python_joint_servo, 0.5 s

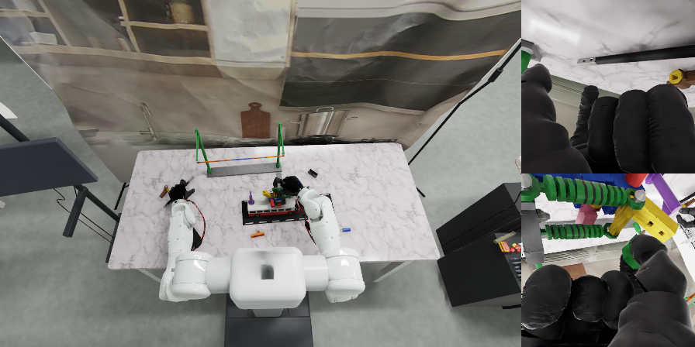R joints -91 -78 83 -111 -49 -10 36, 449 -47 212, -7 87 -49, -100 -5 6, 8, tips 11 -153 191, -3 -156 182, -12 -132 120, 20 -127 119, 24 -145 107. L joints 90 -64 -90 -77 49 12 4, 542 403 65, 64 -48 -60, 61 79 0, 41, tips -21 132 212, -12 176 197, -15 134 118, 3 130 110, 11 131 104. Camera -185 2 1382, 52 1 -85, -2 -100 -2
right.servo_j([-1.596, -1.364, 1.449, -1.940, -0.863, -0.177, 0.629])
right.gripper.move(0.008)
right.move_thumb(0.011, -0.153, 0.191)
right.move_index(-0.003, -0.156, 0.182)
right.move_middle(-0.012, -0.132, 0.120)
right.move_ring(0.020, -0.127, 0.119)
right.move_little(0.024, -0.145, 0.107)
left.servo_j([1.563, -1.113, -1.567, -1.349, 0.853, 0.217, 0.065])
left.gripper.move(0.041)
left.move_thumb(-0.021, 0.132, 0.212)
left.move_index(-0.012, 0.176, 0.197)
left.move_middle(-0.015, 0.134, 0.118)
left.move_ring(0.003, 0.130, 0.110)
left.move_little(0.011, 0.131, 0.104)

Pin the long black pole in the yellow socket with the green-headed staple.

right.gripper.move(0.000)
right.move_thumb(0.010, -0.153, 0.191)
left.servo_j([1.451, -1.066, -1.561, -1.190, 0.858, 0.166, 0.038])
left.gripper.move(0.044)
left.move_thumb(-0.021, 0.131, 0.212)
left.move_ring(0.003, 0.130, 0.109)
